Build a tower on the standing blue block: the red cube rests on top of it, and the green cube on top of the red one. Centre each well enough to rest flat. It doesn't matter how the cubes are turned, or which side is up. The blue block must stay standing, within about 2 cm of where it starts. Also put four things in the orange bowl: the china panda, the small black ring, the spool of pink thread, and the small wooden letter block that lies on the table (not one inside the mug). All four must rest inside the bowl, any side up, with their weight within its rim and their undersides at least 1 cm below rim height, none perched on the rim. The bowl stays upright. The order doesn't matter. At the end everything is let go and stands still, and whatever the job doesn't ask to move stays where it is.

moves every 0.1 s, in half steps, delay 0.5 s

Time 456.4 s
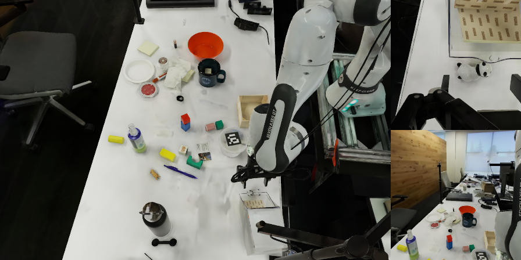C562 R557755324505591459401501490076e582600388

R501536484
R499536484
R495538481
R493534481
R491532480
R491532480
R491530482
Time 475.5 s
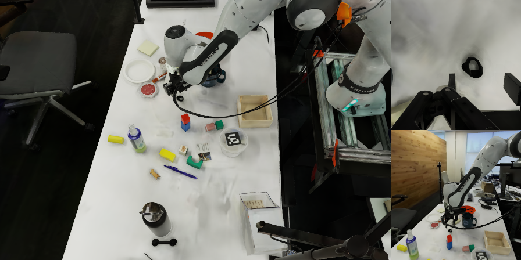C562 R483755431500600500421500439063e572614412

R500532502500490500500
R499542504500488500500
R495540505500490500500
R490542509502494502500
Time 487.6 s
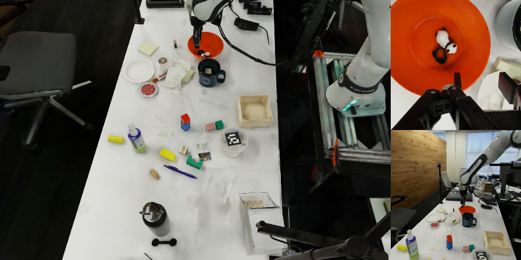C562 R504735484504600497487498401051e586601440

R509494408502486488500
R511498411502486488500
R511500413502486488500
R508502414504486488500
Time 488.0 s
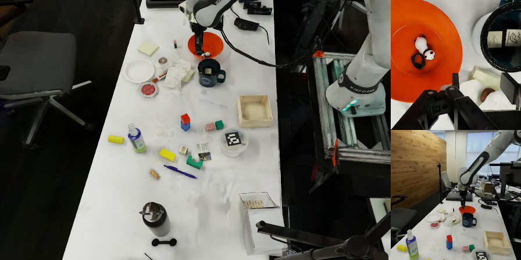C562 R506734472509600496494496400057e587597435

R508504416504486488500
R506506416504486488500
R506508416504486488500
R504510417506486489500
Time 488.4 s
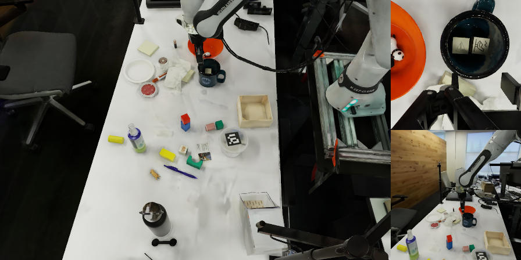C562 R507735456514599496504495400057e586595430

R504512417506486489500
R502514417506486489500
R500518417506488489500
R497522418506488491500
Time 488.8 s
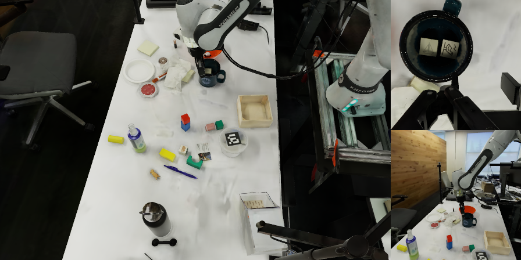C562 R509736442519598496512494401057e585595425

R495528420506488491500
R495532420506488491500
R495534422506488491500
R491536421508488491500
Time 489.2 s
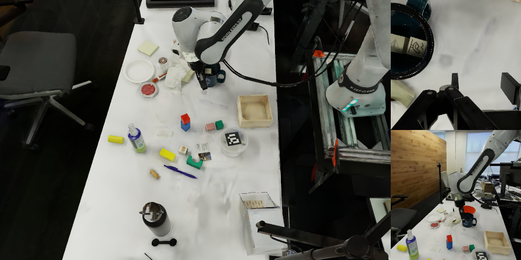C562 R510738427524597498521493402057e584595419

R487538423508490491500
R482530448507494493500
R481532454507496495500
R482532463507496495500
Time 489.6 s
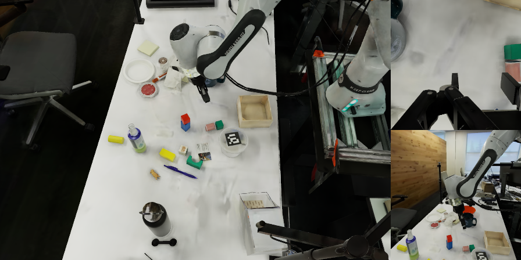C562 R513741413528596500528492404057e582596414

R482532464507496497500
R480528472507498497500
R481530479507500497500
R482530485507500497500
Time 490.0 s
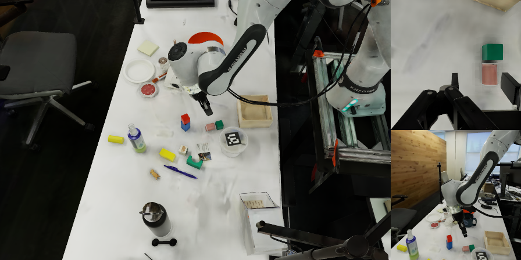C562 R514744401532595503533492406057e580599410

R484530489506500499500
R483530491506500499500
R481528491
R479528490
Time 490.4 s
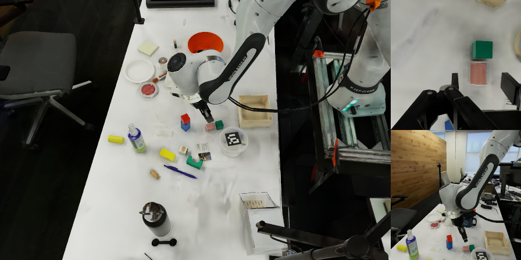C562 R515747396533594504536491407057e578601407

R477528490506500501500
R477526490
R477522492
R474518496
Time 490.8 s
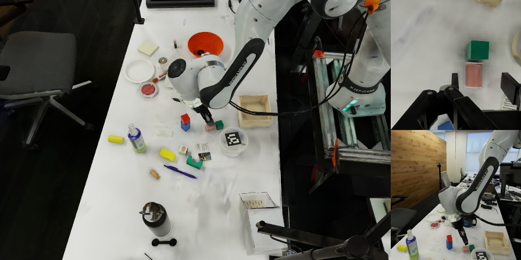C562 R517750394534594505537491407057e577603406

R474516498
R474514500
R474514500
R474514500
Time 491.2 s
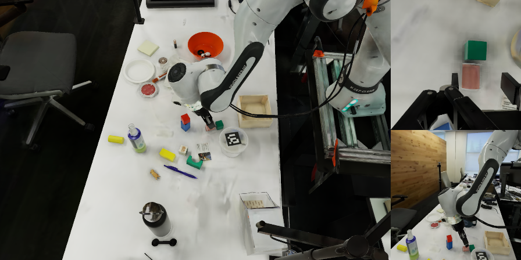C562 R517752392535593505538491408057e577604406

R478514500
R484510499
R492506501
hold
R502496502
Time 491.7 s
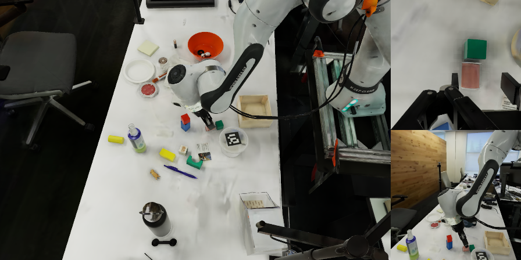C562 R516753392534594507538493408057e576606405

R504494503
R504494503
R504494501
R504496501
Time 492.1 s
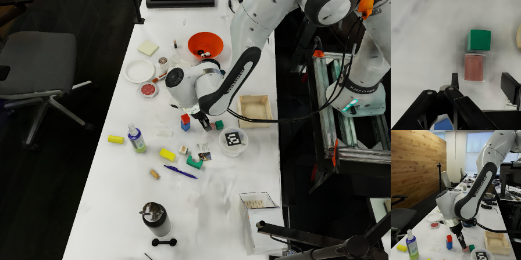C562 R514755392533594508537494407057e575608405

R504496499
R504496501
R502496500
R502496500
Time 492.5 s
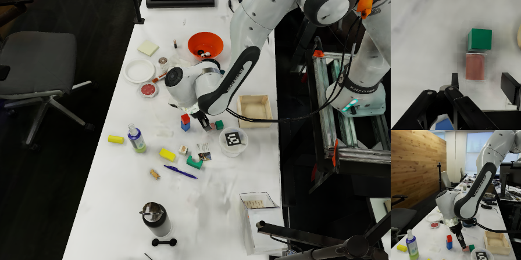C562 R514754392534594507537494407057e575608406

R508512503500502500500
R512524504500504500500
R515534505500506500500
R513536504500506500500
R510538502500506502500
R506538501
R502536500499504504500
R500536500499504506500
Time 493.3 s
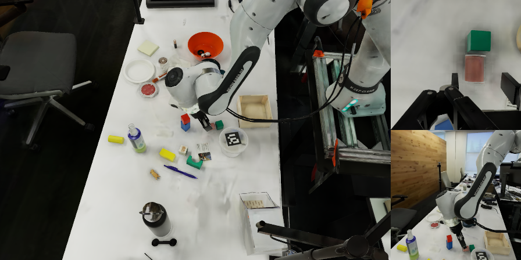C562 R515755392535593507536494407057e574609406

R500536502499504506500
R500536502499502506500
R498532502499502506500
R496526501499502506500
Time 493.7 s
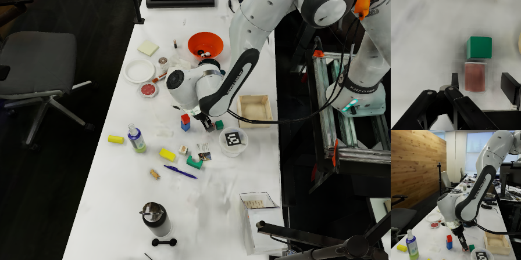C562 R517758392537593507535493407057e574610406

R493522503499502506500
R493520503499502506500
R491518503499502506460
R492518501499502506460
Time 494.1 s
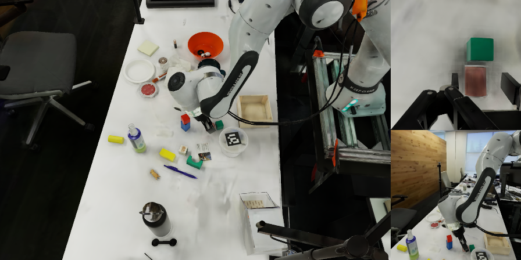C562 R518761392537593507535493406057e573611406

R496516501499502506460
R498512500499502504460
R500506498500502502466
R502502498500502500472
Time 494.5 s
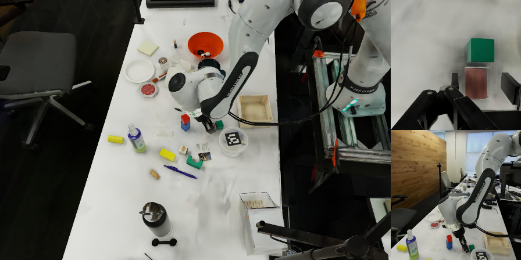C562 R518762393537593506534493406053e573612406

R502502498500500500472
R502502498500500500472
hold
hold
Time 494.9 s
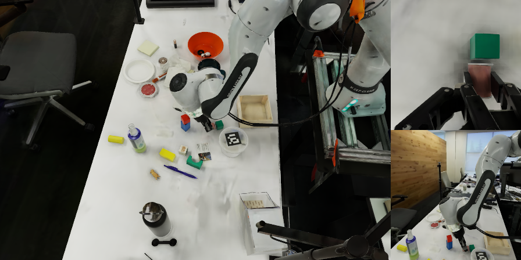C562 R517763393535594506534493406027e573613406

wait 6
R490472498
R480440499
R470408521500508502490
R462378544499516504490
R472376570500522502490
R489386587500526500490
R505406594498526500490
R515424590498526498490
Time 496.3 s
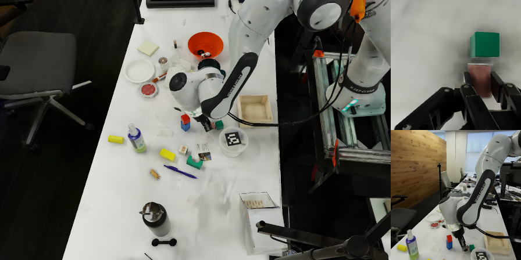C562 R515761393533594505533494406027e574610407

R520444560499518496490
R519450556498518498490
R517450558498520500490
R515456543498516498490
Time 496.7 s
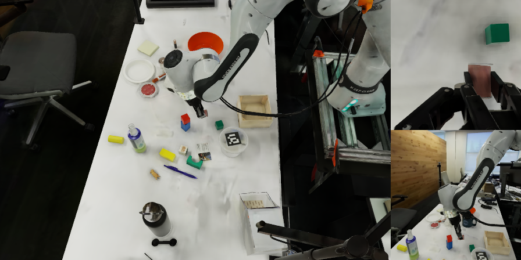C562 R508747405528596502521496402027e577604411

R513456555498520500490
R512456563498522502490
R510454575499528504490
R508454583499530506490
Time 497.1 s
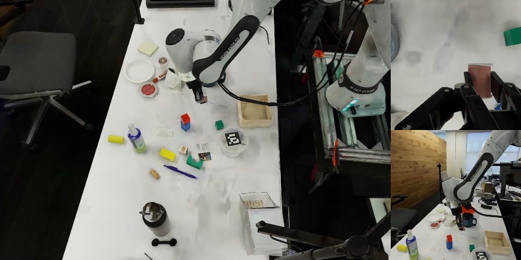C562 R509743416527596499510496401027e580599416

R508454585499532506490
R510458583499532506490
R508460583501532506490
R509462581501532508490
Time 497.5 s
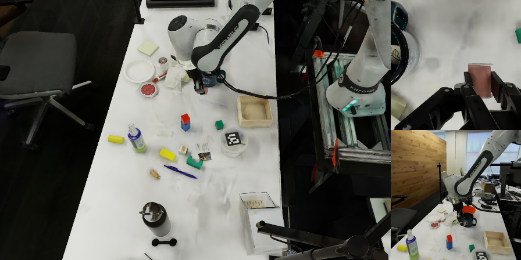C562 R509739427525597496499496400027e582597420

R507464578501532508490
R507466578501532506490
R507468578501532506490
R507470578501532506490
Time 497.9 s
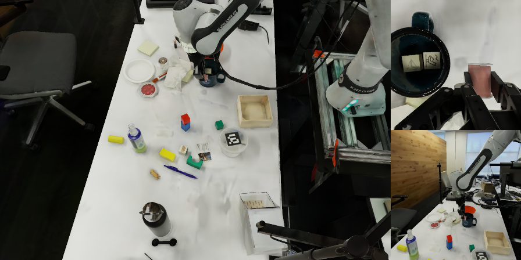C562 R509736440521598494484497401027e585595424

R503472578501532506490
R501474579501530506490
R499476581503530507490
R494480582503530507490
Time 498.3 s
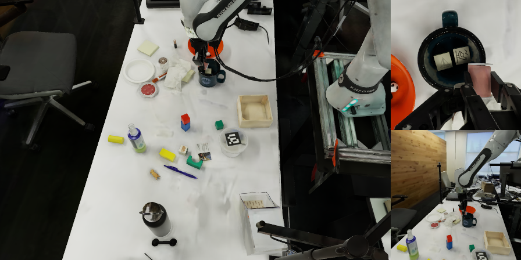C562 R510734456515599493465498406027e587594429

R492486582503530507490
R490492582501530506490
R488504583501528504490
R488514585501528504490
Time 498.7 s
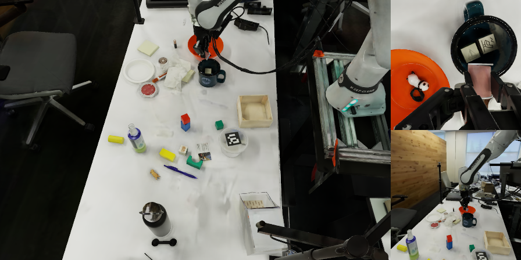C562 R511732470510599493450499413027e588594432

R484526584501528504490
R484536584501526504490
R483546578502524502490
R482554574504524503490
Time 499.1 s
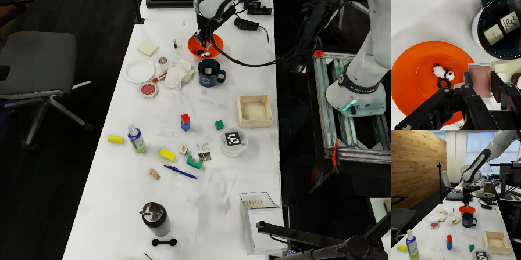C562 R513731484506600495437500423027e589595436

R479566563504524503490
R479576555502522502490
R477580539502518502490
R477576529500516502490
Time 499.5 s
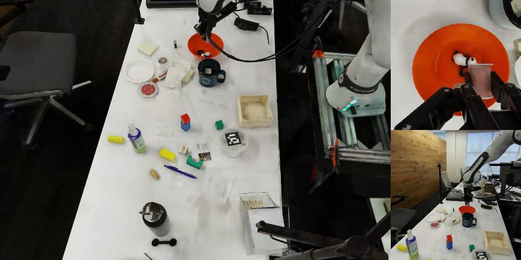C562 R513735497503600497426500433027e588600440

R479564519500512502490
R478540511498508502490
R481530507
R481524505
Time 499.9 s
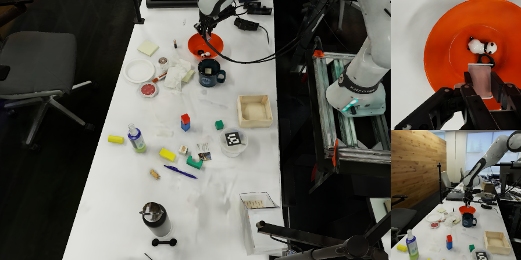C562 R514745506502600500418501442027e584608444

R483524503498502502490
R484524501
R484524499
R484522499
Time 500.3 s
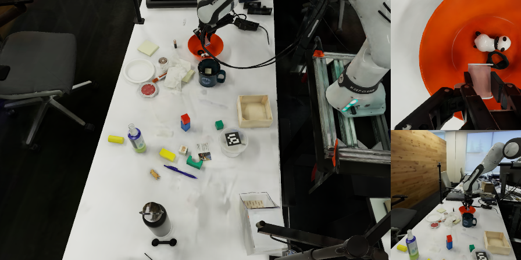C562 R513754508502600501415502447027e582615446

R484520499
R484518497
R484512497
R484508497
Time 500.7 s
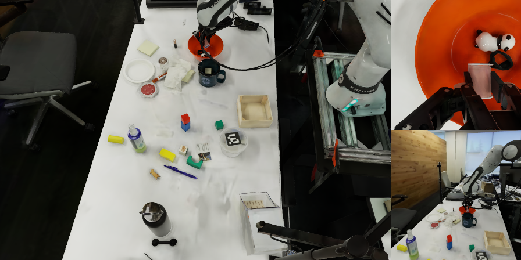C562 R513757509501600502415502448027e581618447

R482504497495500503514
R484502497495500503512
R485500495496500501512
R485500495494500501505
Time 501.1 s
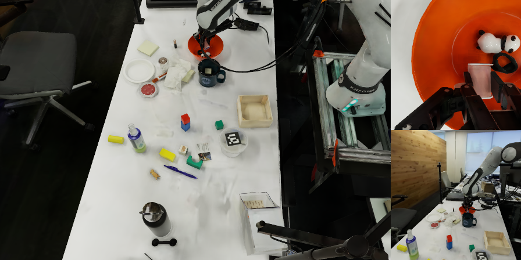C562 R513760509502600502415502448027e580619447

R487500494
R493502495
R499502494
R503500496
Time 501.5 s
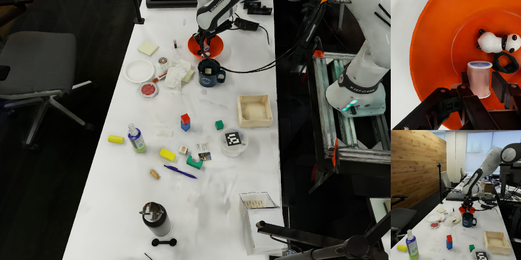C562 R513760509501600502415502448040e580620447

R503498496
R503498496
hold
hold
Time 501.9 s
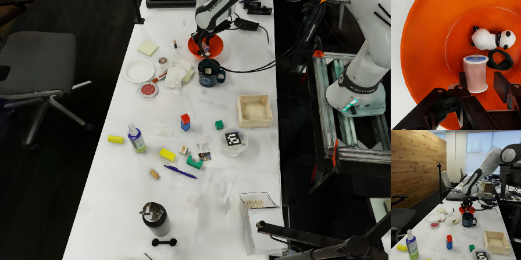C562 R511761509500600501414500449039e580621448

hold
hold
hold
R502466498
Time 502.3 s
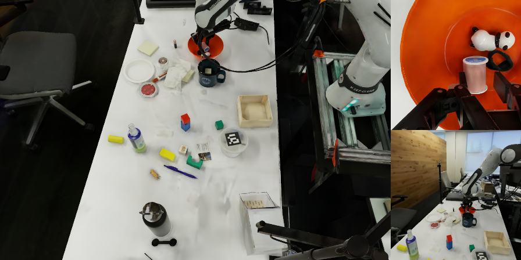C562 R511761509501600500414500449039e580622448

R503434496
R507402471
R513378445500502498500
R526388417500504498500
R535406400501506496500
R538438417501508494500
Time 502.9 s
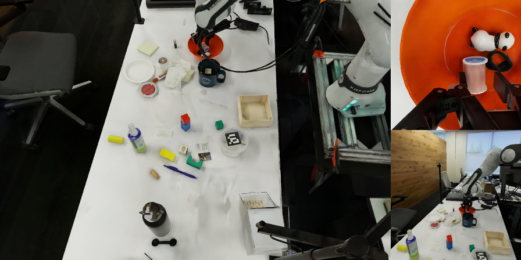C562 R510759509500600500414500448039e581619447

R542454418501508494508
R540462418501510496508
R537470439503508496506
R531468434504510499507
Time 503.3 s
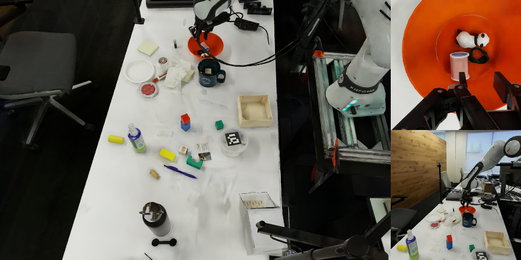C562 R508745501499600498415498447039e583610443

R530468428504510501507
R528470416506510501510
R528470407506510501505
R528472403506512501500
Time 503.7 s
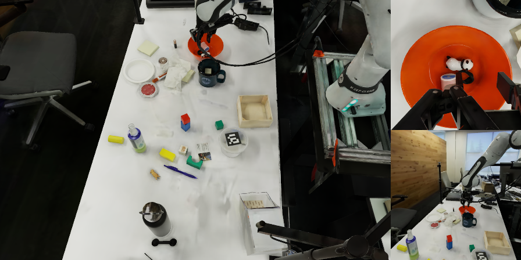C562 R511740489502600496414499449047e585601437

R528472405506512503500
R530474408506512503500
R529476410504512503500
R529478410504512503500
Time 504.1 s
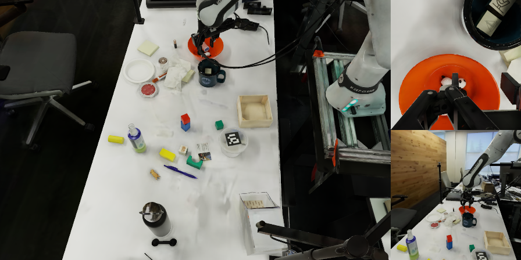C562 R513738478503600495413500450060e587596432

R527480409504512503500
R525482409504512503500
R524484407503512505500
R524486407503512505500
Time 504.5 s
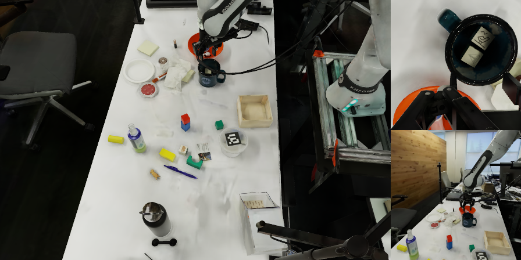C562 R515736463504600495412501453060e589591426

R524488407503512505500
R523490409503512505500
R521490408503512505500
R521492408503512505500
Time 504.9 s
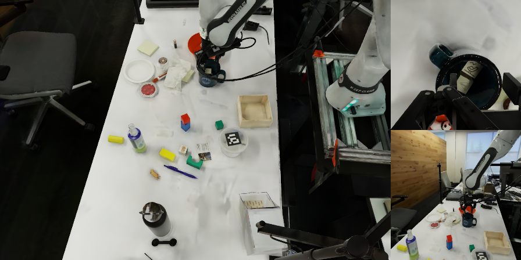C562 R517736449505600494411502455060e591587420

R521494408503512505500
R521498408503512507500
R519502410503512507500
R521508412501510504500
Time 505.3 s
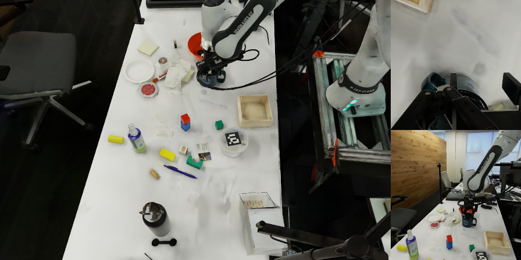C562 R520736434506600493409502458060e592585415

R518510414501510504500
R518518418503510505500
R516526419503510507500
R511524447503510507500
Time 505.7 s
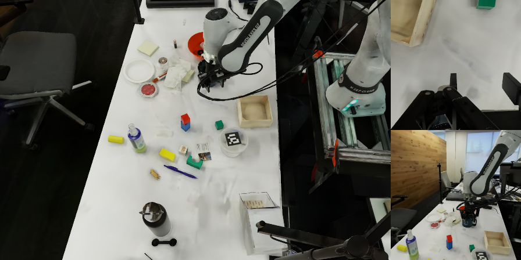C562 R521737422506600492408502460060e593584410

R509534457503510505500
R506538466503510505500
R503542468503508505500
R502532478505508505500
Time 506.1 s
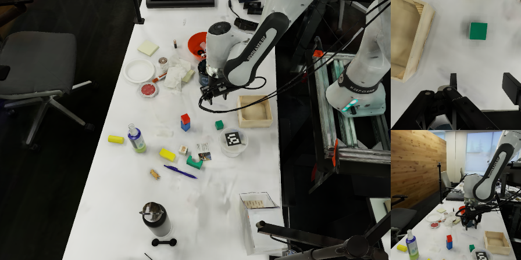C562 R524740406506599491407502462060e593584405

R499532484505508505500
R494530489503508505500
R491530490503506507500
R489528492503506507500
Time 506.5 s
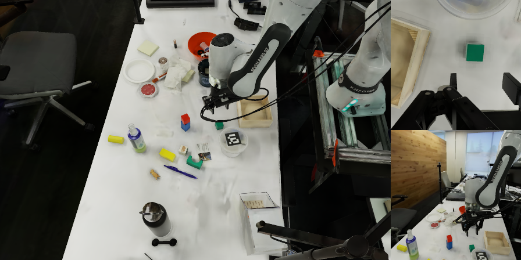C562 R526744399506599490407502464060e591586403

R489526494503506507500
R489524494503506505500
R489524494503506505500
R489524494503506505500
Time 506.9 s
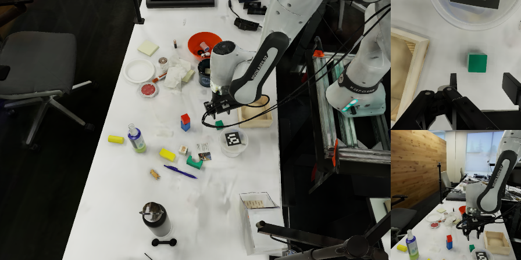C562 R527748397506599491407502465060e589588402

R488518496503506507500
R488512496503506507500
R490508498503506507500
R490504500503506507500
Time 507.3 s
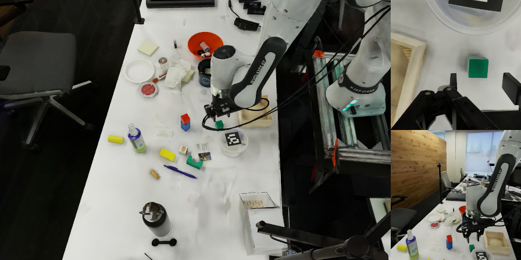C562 R528751396506599491406502465060e587590401

R490504500503506505500
R490504500503506505500
R492504499503504505500
R496504499
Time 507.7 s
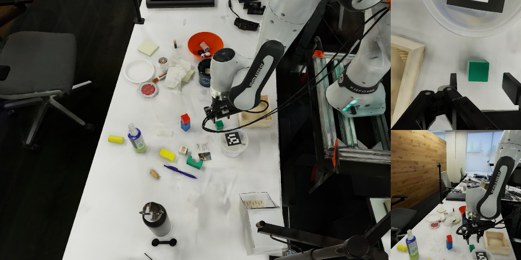C562 R528753395506599491406502465060e586592401

hold
hold
hold
hold
